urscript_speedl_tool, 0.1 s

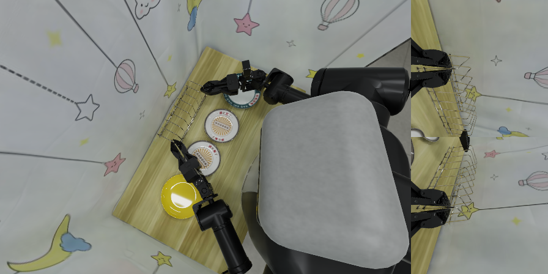R -9 752 369, -98 17 -8, -7 8 99, 3. L -137 750 121, -57 17 81, 81 -7 58, 2. Camera 862, 0 98 19, 100 0 0

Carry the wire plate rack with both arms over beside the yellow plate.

speedl(in_tool([0.018, -0.176, 0.101, 0.03, 0.00, -0.02]), a=5) # right
rq_move(255) # right
speedl(in_tool([0.008, -0.187, -0.086, 0.72, 0.01, 0.00]), a=5) # left
rq_move(255) # left
